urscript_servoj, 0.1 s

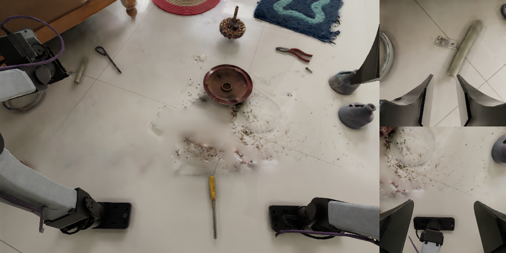R joints -11 86 110 -87 -6 -10, 276 -353 306, 47 1 -88, 1 -100 -1, 87. L joints 23 109 67 11 -6 -3, 473 525 96, 75 42 -51, 49 -87 0, 32. Camera 42 23 580, 40 2 -91, 2 -100 -1
servoj([-0.1988, 1.4928, 1.9140, -1.5135, -0.1052, -0.1791]) # right
rq_move(0) # right
servoj([0.4005, 1.8979, 1.1733, 0.1906, -0.0965, -0.0604]) # left
rq_move(161) # left

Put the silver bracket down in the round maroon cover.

servoj([0.4601, 1.9472, 1.2603, 0.1773, 0.0532, 0.0113]) # left
rq_move(159) # left
